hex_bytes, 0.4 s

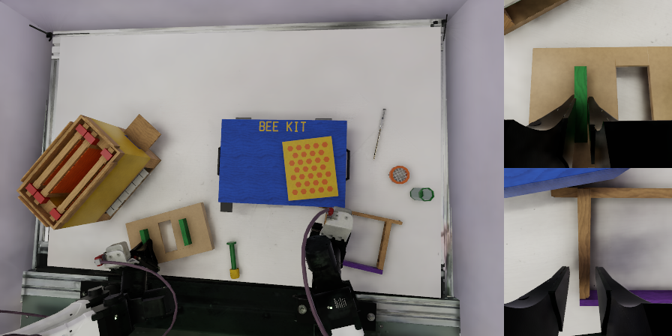R 71 855 -136, 9 87 49, 98 0 -20, 29. L -404 843 -155, -20 52 83, 96 -5 27, 12. Camera 896, -13 99 5, 99 13 0

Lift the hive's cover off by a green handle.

800800800800800800B8E806801802804810804FFF
